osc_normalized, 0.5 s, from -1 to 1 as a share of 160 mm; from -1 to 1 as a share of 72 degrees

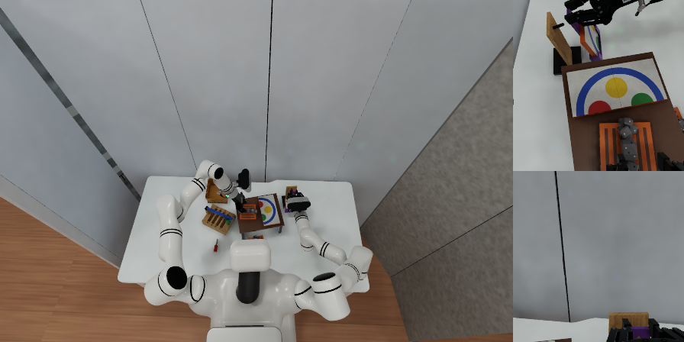R 527 -185 169, 90 10 -41, 11 -99 0, 25. L 426 56 200, 2 -34 -94, -100 -6 0, 41. Camera -158 -34 1384, 55 3 -83, 4 -100 -1

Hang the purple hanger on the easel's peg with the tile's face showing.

[0.046, 0.008, 0.001, 0.018, -0.131, 0.003, 1.00, 0.000, 0.000, 0.000, 0.000, 0.000, 0.000, -0.34]
